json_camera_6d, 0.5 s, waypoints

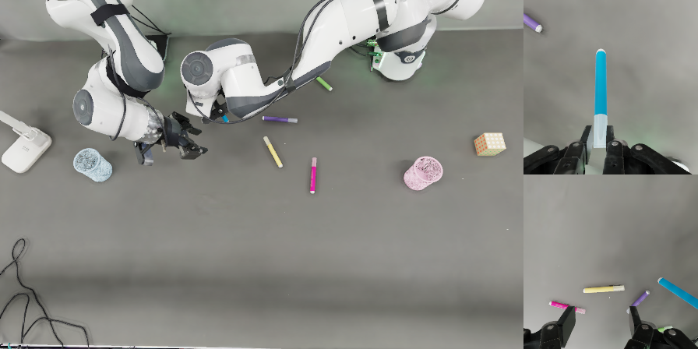R -179 -99 925, 52 10 85, -36 -88 32, 58. L -169 -260 1020, -8 -9 99, -84 54 -2, 16. Camera 1057, -4 -34 -94
{"right": {"position": [-0.179, -0.099, 0.925], "rotation": [-0.777, 0.470, 0.418, -0.359, -0.877, 0.318], "gripper": 0.058}, "left": {"position": [-0.169, -0.260, 1.020], "rotation": [0.535, 0.836, 0.122, -0.841, 0.540, -0.016], "gripper": 0.016}}

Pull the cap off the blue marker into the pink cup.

{"right": {"position": [-0.179, -0.099, 0.925], "rotation": [-0.777, 0.471, 0.418, -0.360, -0.877, 0.319], "gripper": 0.059}, "left": {"position": [-0.112, -0.134, 0.961], "rotation": [0.553, 0.575, 0.603, -0.680, 0.730, -0.072], "gripper": 0.000}}
